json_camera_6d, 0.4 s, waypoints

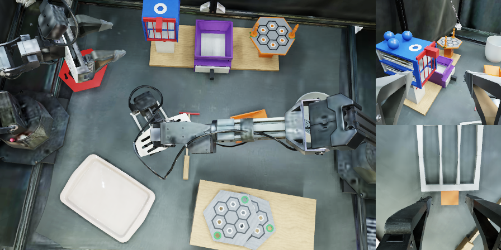R -69 38 930, -15 7 99, 86 -48 17, 46. L -160 -186 731, 87 -30 39, 42 87 -26, 65. Camera 916, 1 -30 -96
{"right": {"position": [-0.069, 0.038, 0.930], "rotation": [-0.485, -0.874, -0.017, 0.861, -0.481, 0.168], "gripper": 0.046}, "left": {"position": [-0.160, -0.186, 0.731], "rotation": [0.256, -0.392, -0.884, 0.420, 0.869, -0.263], "gripper": 0.065}}

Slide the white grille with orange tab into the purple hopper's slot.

{"right": {"position": [-0.068, 0.040, 0.934], "rotation": [-0.486, -0.874, -0.014, 0.861, -0.482, 0.160], "gripper": 0.016}, "left": {"position": [-0.160, -0.186, 0.731], "rotation": [0.255, -0.391, -0.884, 0.419, 0.869, -0.264], "gripper": 0.065}}
